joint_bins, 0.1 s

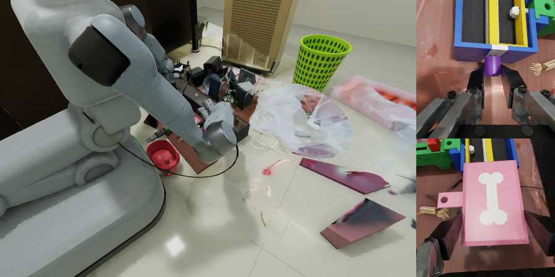R joints -31 64 -36 69 5 -11 -45, 406 39 70, 0 63 -77, 100 2 1, 75. L joints -3 -57 118 -44 -74 -27 50, 399 253 39, -16 -57 -81, -97 -5 23, 19. Camera -97 -660 893, 43 53 -74, 77 -63 0

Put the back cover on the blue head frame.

131 130 127 122 127 134 123 86 128 128 128 128 128 128 128 0
